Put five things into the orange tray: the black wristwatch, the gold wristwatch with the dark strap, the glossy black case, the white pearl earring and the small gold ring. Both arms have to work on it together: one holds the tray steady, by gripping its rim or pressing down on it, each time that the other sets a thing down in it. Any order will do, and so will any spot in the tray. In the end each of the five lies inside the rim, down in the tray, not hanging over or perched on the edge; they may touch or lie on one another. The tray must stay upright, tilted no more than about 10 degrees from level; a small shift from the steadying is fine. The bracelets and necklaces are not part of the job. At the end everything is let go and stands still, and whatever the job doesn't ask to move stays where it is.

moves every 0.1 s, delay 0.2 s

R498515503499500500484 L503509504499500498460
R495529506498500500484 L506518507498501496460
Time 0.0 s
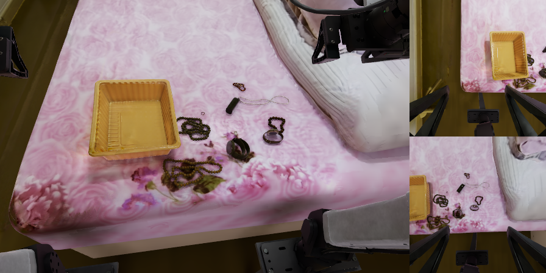C553 R564561348496588547599499510098 L416564326494590544599499516098

R495526505498500500491 L506517507498501496471
R494523507503500500500 L509521511500500493491
R494522511508501500500 L512524515502500491495
R492532511508502500500 L515532517503499489500
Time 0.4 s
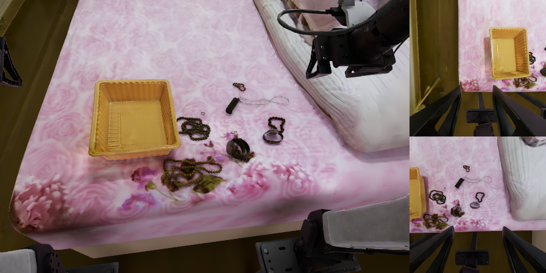C553 R563571349495591542599500511083 L417569327496591541599498515053

R494520511507502500500 L513521514504500491500
R495518514510503500500 L513518516506499490500
R495520516512503500500 L514518519508498489500
R493531514512504501500 L516526520507498487500
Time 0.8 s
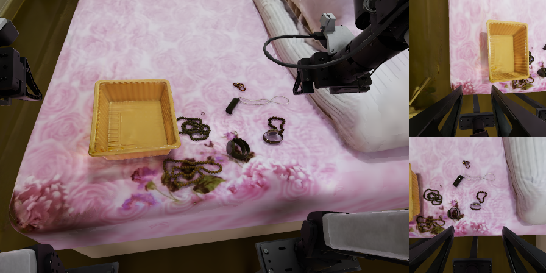C553 R560582350495590543599500511083 L420580330504592539598489516050

R495519513511503501500 L514517516506499490500
R496517516512504501500 L514515518507499490500
R496518518513504501500 L514518520506499489500
R494527516511504501500 L517529520504498487500
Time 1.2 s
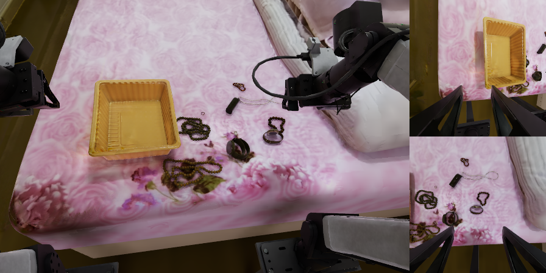C553 R559595351496588547600500509083 L423589334511590542596479518050

R495518514509503501500 L514521516503499489500
R496516515508503501500 L513519516502499490500
R497517516507504501500 L511514516502500491500
R497524512504503501500 L512516515501500492500
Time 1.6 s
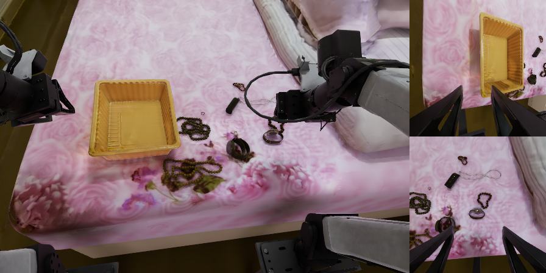C553 R557605353497585552600499507083 L427597337519588543593470520050

R497523510502503501500 L511517511499501492500
R497516510503503501500 L510513509500501493500
R497511509502502501500 L508509507500501494500
R498509507500502501500 L508506505499501495500
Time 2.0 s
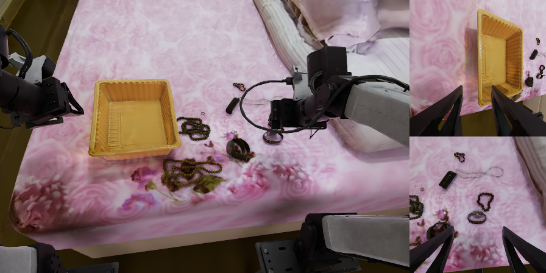C553 R557613355498585553600500505083 L429603341524587543592465520050

R499509505 L507505504499501496500
R499509503498501500500 L507505502498501497500
R499508502498501500500 L507503502498501497500
R499509501497501500500 L507503502498501497500
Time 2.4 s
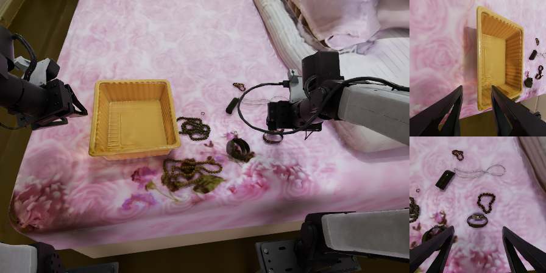C553 R556617356498585552600500504083 L429605342526587543591463520050

R499509501497501500500 L506503502498501497500
R499506501 L505502502499501497500
R499502501 L504500502
R499499502 L504498502
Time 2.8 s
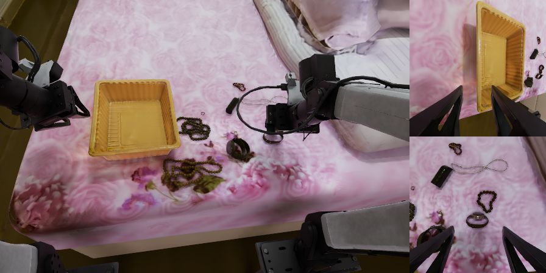C553 R556620356498587549600500503083 L430607343527587541590463520050

R499499502 L505498501
R499499502 L504498501
R499499502 L504498501
R499499502 L504499501
R499499501 L503498501
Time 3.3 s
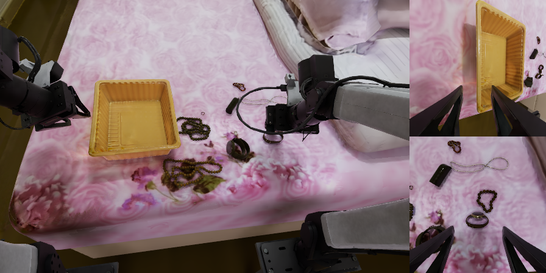C553 R556620356498587549600500503083 L430607343528587541590462520050

R499499501 L502498501
R500498501 L501498501
R500498501 L500498501
hold
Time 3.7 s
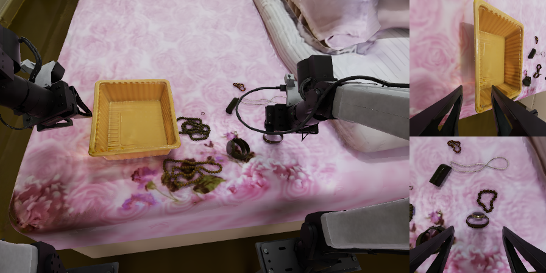C553 R556620356498587549600500503083 L431607343529587540590460520050

hold
hold
hold
hold
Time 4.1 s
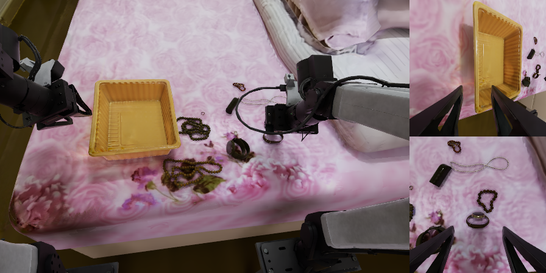C553 R556620356498587549600500503083 L431606343529586541590460519050

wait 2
R499511503496499500500 L504511503496501499500
R498522505492499500500 L507521506493503499500
R498523504491498500500 L507521506493503499500
R498523501491498499500 L506519504494502499500
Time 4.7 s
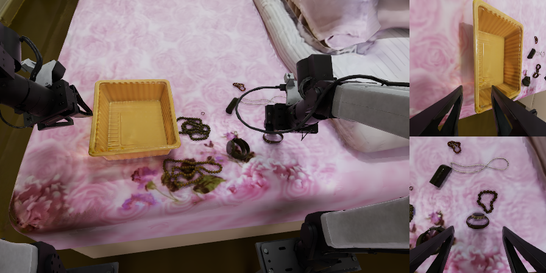C553 R556621357498588547600500503083 L432608344530587539590460520050

R498519500493498499500 L504513505496501500500
R499519500493498499500 L503512506497502500500
R499519498493498500500 L503512505497502500500
R499514498495498500500 L502511504497501500500
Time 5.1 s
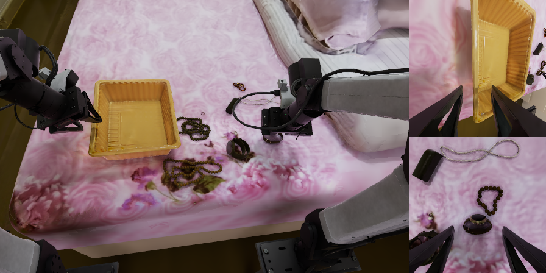C553 R556628358499592539600500503083 L435614345533589530589460520050

R499509499497498500500 L502509504
R499507499497498500500 L502508504499501500500
R499507499497498500500 L501508504498501500500
R499508498497498500500 L501509504
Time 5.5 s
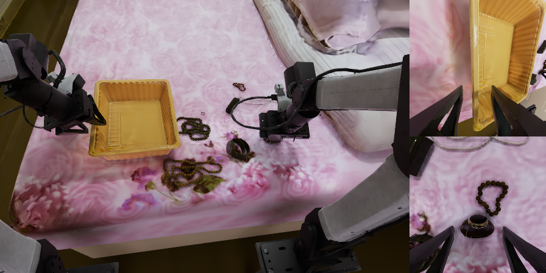C553 R556632358499594535600500503083 L436618346535590526589460520050

R499509497497498500500 L501508504498501500500
R499507497497498500495 L501505502499501500495
R499506497498498500495 L500502501500501501495
R499504497498498500494 L500501500500500501494
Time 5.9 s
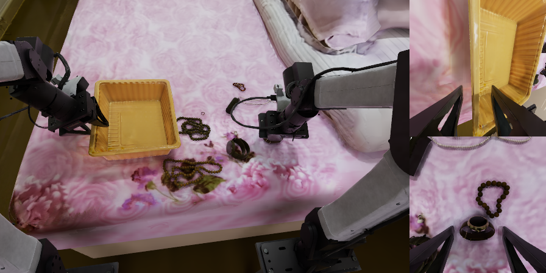C553 R556633358499594533600500503081 L437620346535590524589460520049

R499504497498498500494 L500501500500500501494
R499504497498498500494 L499500500500500501494
R499504497498498500494 L498500500500500501494
R499504497498498500494 L498501500500500501494
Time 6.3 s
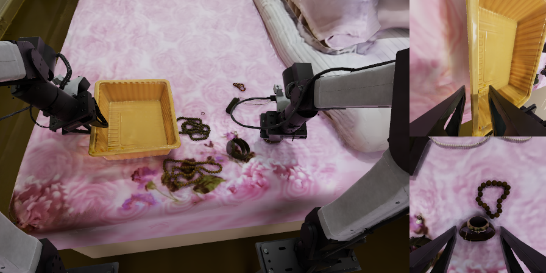C553 R556633358499594533600500503073 L437620347536590523589460520040

R500503497499498500494 L498500500500500501494
R500502497499499500494 L498500500500500501494
R500501498499500500494 L498500500500500501494
R500501498499500500494 L498500500500500500494
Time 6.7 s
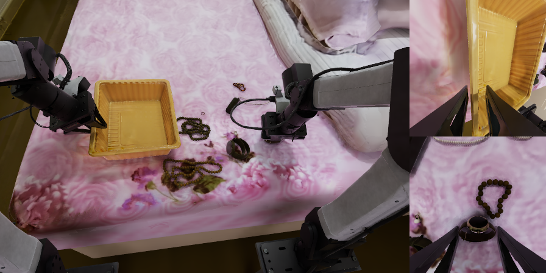C553 R556634358499595532600499504064 L437620347536591523589460520032

R500501498499500500494 L499500500500500500494
R500501498499500500494 L499500500500500500494
R500501498499500500494 L500500500500500500494
R500501498499500500494 L500500500500500500494
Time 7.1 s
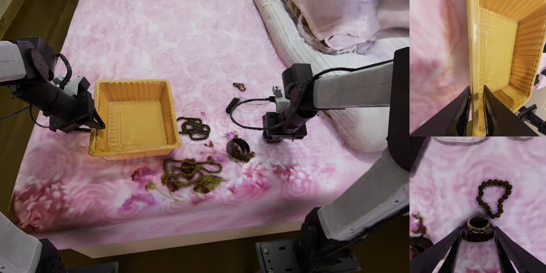C553 R556634358499595532600499505056 L437620347535591523589460520023

R500501498499500500494 L500500500500500500494
R500501498499500500495 L500500500500500500494
R500501499500500500507 L500500500500500500495
L500500500500500500495
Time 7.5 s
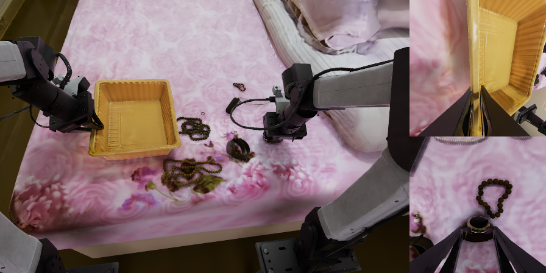C553 R556634358499595532600499505054 L437620347535591523589460520014

L500500500500500500495
L500500500500500500495
L500500500500500500495
L500501500500500500507
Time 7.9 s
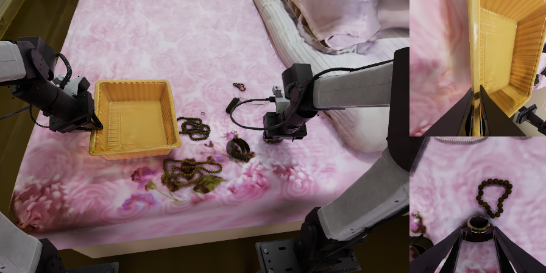C553 R556634358499595532600499505054 L437620347535591523589460520011

hold
hold
hold
R500487499505500501500
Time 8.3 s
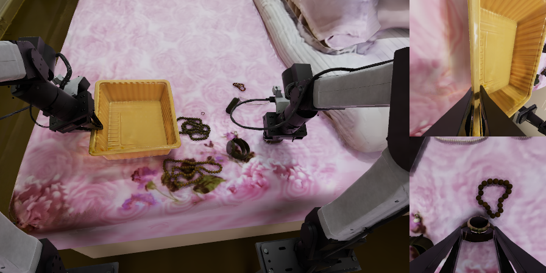C553 R556634358499595532600499505054 L437620347535591523589460520011

R500474500509501501500
R495454500516502503500
R490438503521503504500
R472437502519500506500
R458445498514498507500
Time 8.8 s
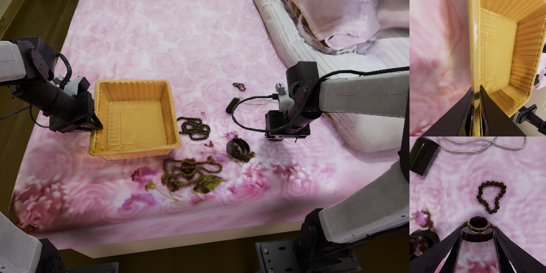C553 R555627357499592540600500505054 L437620347535591523589460520011

R453463495506497506500
R456470497502498506500
R461472500501499505500
R476478503502502504500
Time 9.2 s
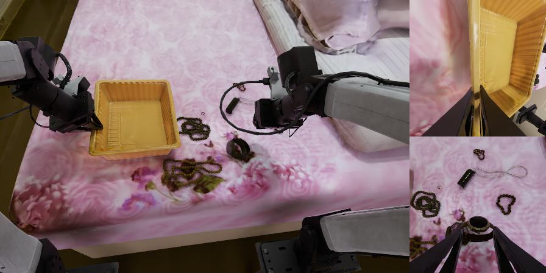C553 R541614355489586550599505513054 L437620347535591523589460520011

R474483502500502502500
R470488501497502501500
R460487500496500501500
R472486503
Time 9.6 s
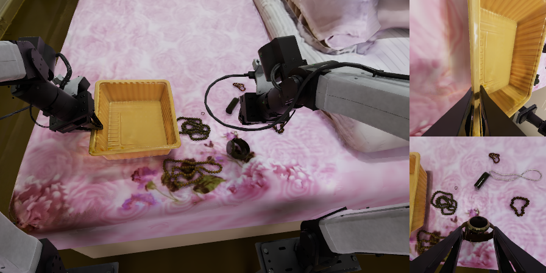C553 R531610354485586548598508517054 L437620347535591523589460520011

R474487502499503502500
R471488501498503501500
R460487500497501501500
R470487502
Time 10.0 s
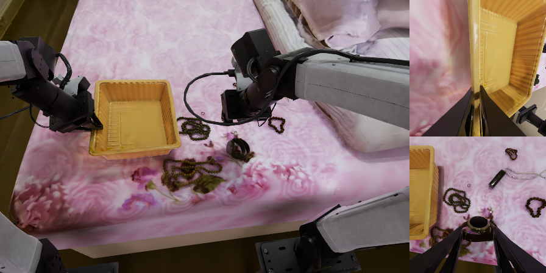C553 R520609353483589543597509521054 L437620347535591523589460520011

R472488501499504500500
R471488500498505500500
R461488500498504499500
R471489501499503500500
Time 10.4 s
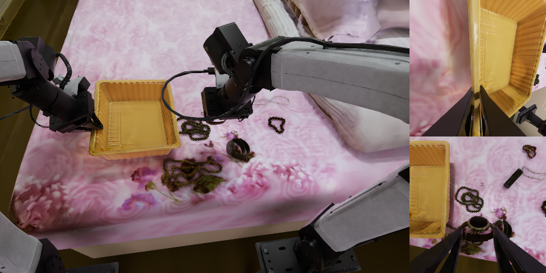C553 R509608351482591538597509523054 L437620347535591523589460520011

R473490501500505500500
R471490500500505500500
R461488501500505500500
R470489500500504501500
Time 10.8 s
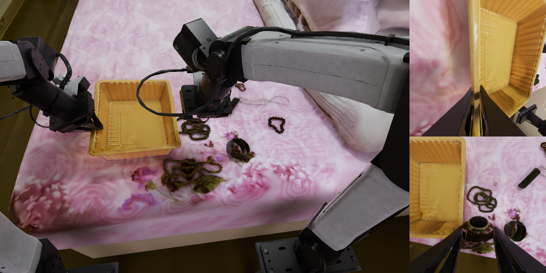C553 R497607350483592535597509524054 L437620347535591523589460520011

R472491500500505500500
R472492500500506500500
R462492501501506500500
R471494500501505500500
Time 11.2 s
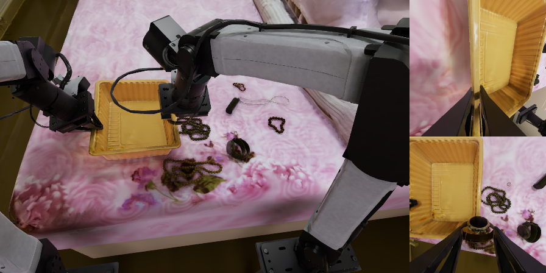C553 R486606349483593533597510524054 L437621347535591523589460520011

R473500499500505499500
R474506501500506498500
R466511502500506498500
R470522499498507496500
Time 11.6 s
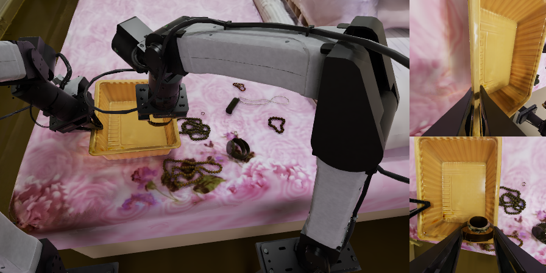C553 R475607347483594531597510523054 L437621347535591524589460520011

R478529499497508495500
R487531502497509495500
R494521504499508496500
R496516504500506497500
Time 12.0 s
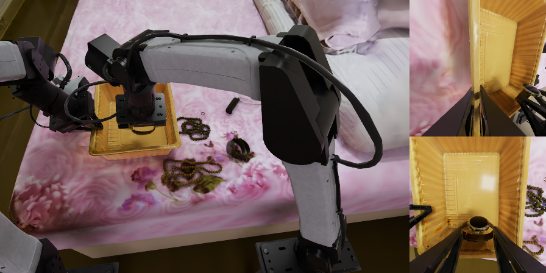C553 R465616346488595527598507520054 L437621347535591524589460520011

R495511504501504497500
R494511505502503497500
R495512504502503497500
R497510503501502497500
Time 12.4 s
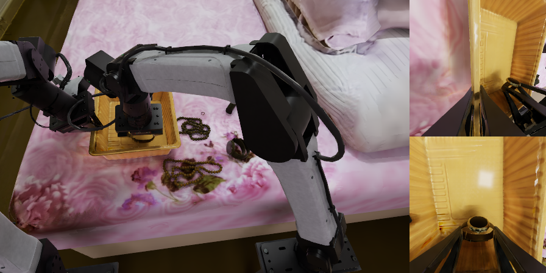C553 R464624346493597524599503516054 L437621347535591524589460520011

R497505504502502498500
R496503505502502499500
R496503505502502499500
R496504505502502499500
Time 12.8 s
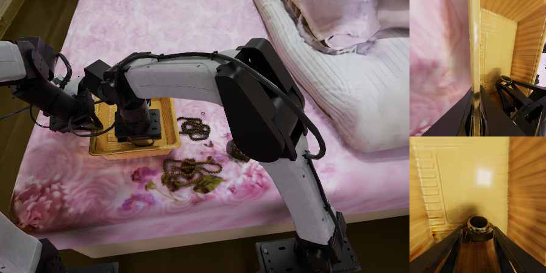C553 R463628345496597523599500516054 L437621347535591524589460520011

R496505505502502498500
R496503505502502499500
R496500504503502499500
R497500504503502499500
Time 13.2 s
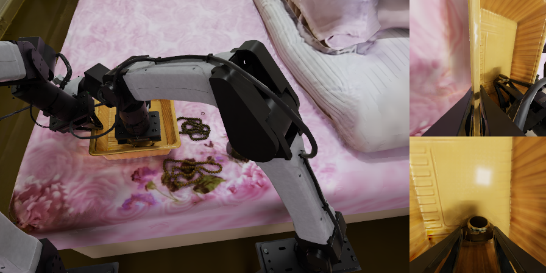C553 R463630346497598522599499516054 L437621347535591524589460520011

R497500504503502499522
R497500504502502499522
R498499504502502500513
R499498503
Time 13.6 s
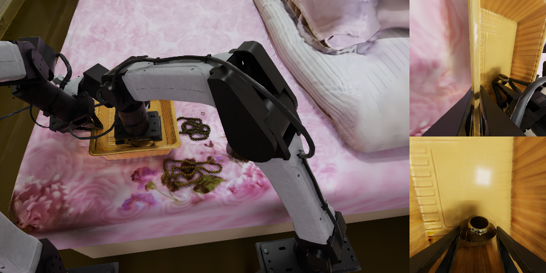C553 R463631346497597522599499516069 L437621347535591524589460520011

R501498502
hold
hold
hold
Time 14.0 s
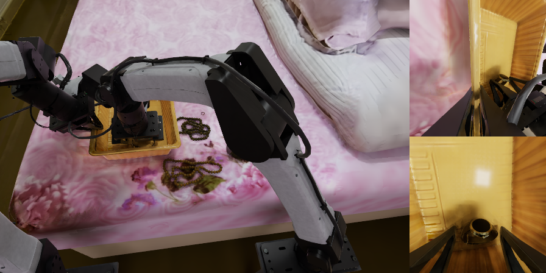C553 R462631347498597524599499515075 L437621347535591524589460520011

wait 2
R499485500502500503500
R499470500503500505500
R502449500506499509500
R504428500509497512500
R514416500511496514500
R523418500512494514500
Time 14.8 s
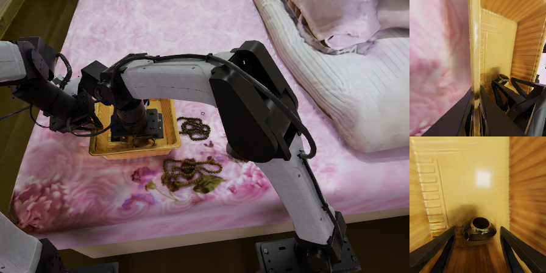C553 R462626347495596526599501515075 L437621347535591524589460520011

R536442500510495510507
R542464502508496506507
R543477505507497505500
R542487505507497504500
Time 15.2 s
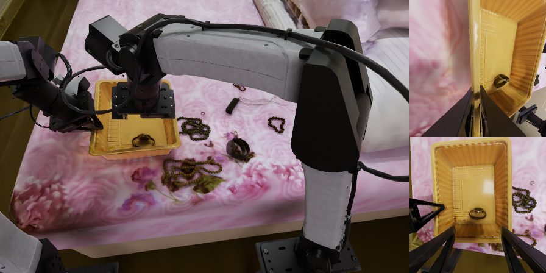C553 R469603345482592535598512518080 L437621347535591524589460520011

R541489504507496505500
R540490504508496505500
R539492504508497506500
R538495504509497506500
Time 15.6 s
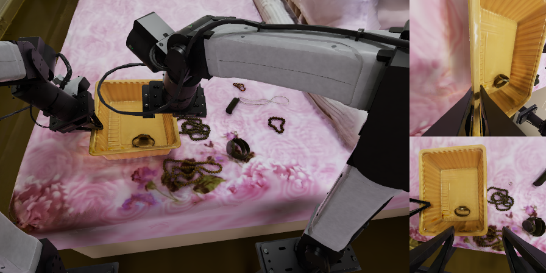C553 R485601345482591539598512518082 L437621347535591524589460520011

R538497503509498506500
R538498504510498506500
R537499504510499506500
R536500504510499506500
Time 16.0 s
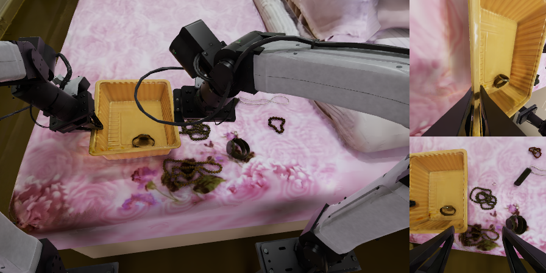C553 R500602345481588544598512517082 L437621347535591524589460520011

R535503504510500505500
R535505504510501504500
R535507504510501504500
R529512504507501502500
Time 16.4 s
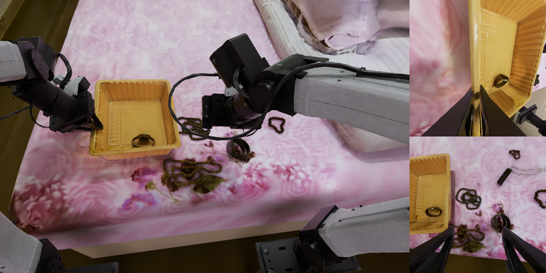C553 R515605345482585550598513514082 L437621347535591524589460520011

R522514504505500501500
R513514504503498500500
R510512504502498501500
R508509504502498501500
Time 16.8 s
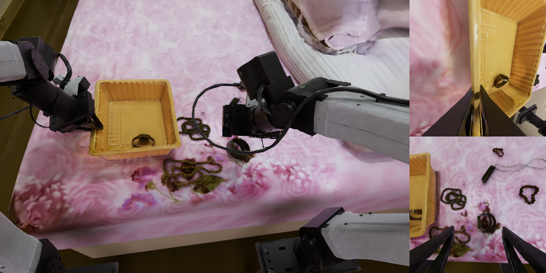C553 R526611345486584553599511509082 L437621347535591524589460520011

R505506504503498502500
R501508502501497501500
R499508502500497501500
R498509502499497500500
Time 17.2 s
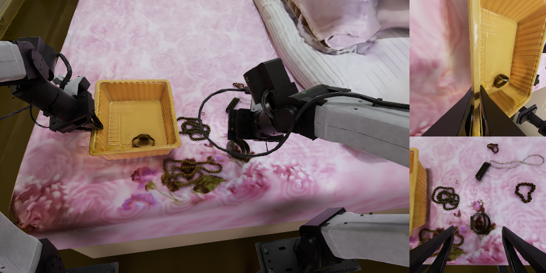C553 R529614346488584553599509507082 L437621347535591524589460520011

R498511501499497500500
R498510501499497500500
R498509502499497500500
R498507501
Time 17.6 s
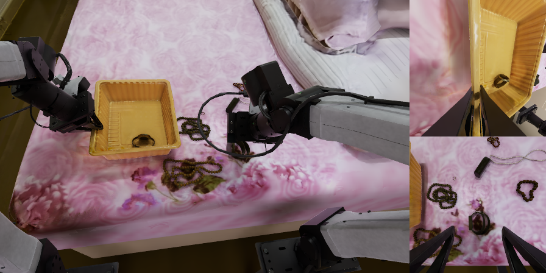C553 R529617345490586550599508508082 L437621347535591524589460520011

R498505501
R498501502502498502500
R498501502502498502500
R498501502502497502500
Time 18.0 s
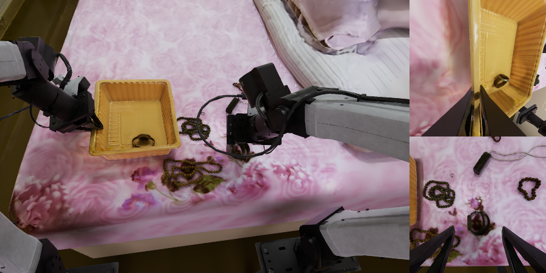C553 R529618345491587548599506508082 L437621347535591524589460520011

R498501501501497502500
hold
hold
hold
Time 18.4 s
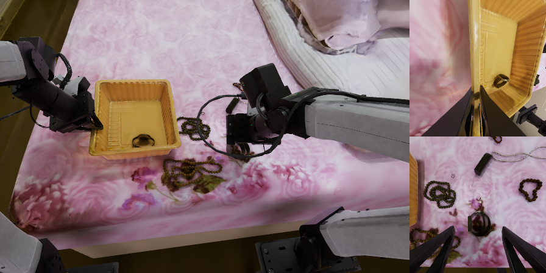C553 R529619346489587549599507509082 L437621347535591524589460520011

hold
hold
hold
hold
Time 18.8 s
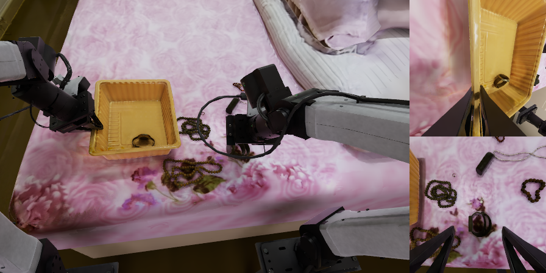C553 R529619346488587549599508511082 L437621347535591524589460520011

R500511500496500498500
R500521499493499496500
R500523499492498495500
R500524499491498495500
R499519501493498495500
R499517502493499496500
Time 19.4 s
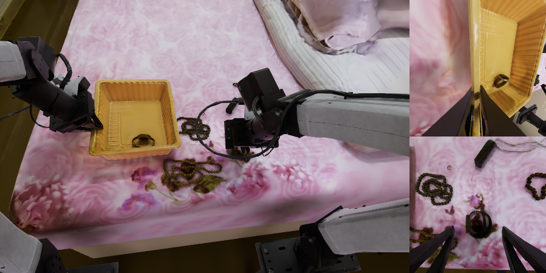C553 R529624345490590543599505511082 L437621347535591524589460520011

R498513503495499496500
R497508505496499497500
R497505506498499498500
R497505505498499498500
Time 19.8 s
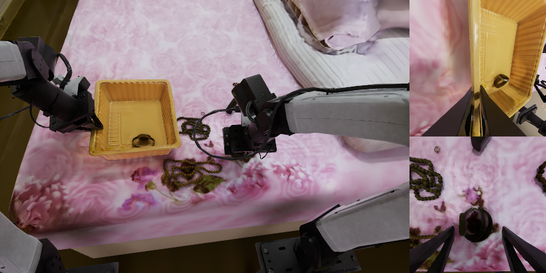C553 R530630344494593536599502512082 L437621347535591524589460520011

R497507504497500498500
R498508504496500498500
R497507504497500498500
R497503504498500499495
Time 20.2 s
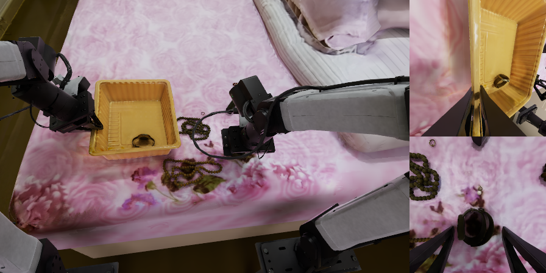C553 R530632344495594534599500513082 L437621347535591524589460520011

R498501504499500499495
R498500504499500499494
R498500504499500499494
R498500504499500499494
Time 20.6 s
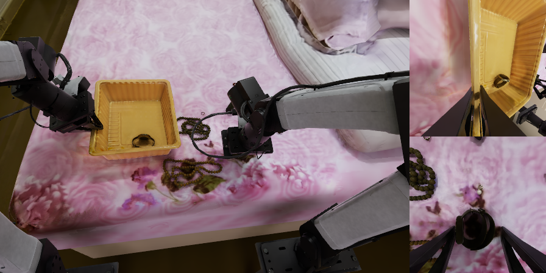C553 R530634344496595532599500513077 L437621347535591524589460520011

R498500503499500499494
R499500502499500499494
R500501499499500499494
R501501498499500499494
